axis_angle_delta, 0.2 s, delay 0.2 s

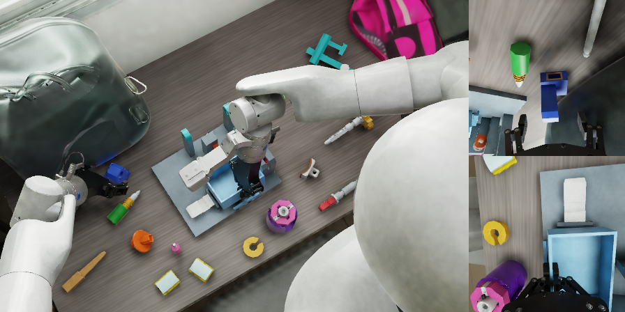R 314 19 58, -22 24 -94, 97 4 -22, 3. L 474 246 87, 26 -43 -87, 85 52 0, 69. Camera 52 198 1220, 27 -16 -95, -51 -86 0

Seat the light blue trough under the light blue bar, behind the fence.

right position: -0.2 0.1 -0.4; rotation: -0.03 -1.00 0.02 2.5; gripper: 0.0
left position: 0.0 0.0 0.0; rotation: 0.69 -0.50 -0.53 0.1; gripper: 6.9
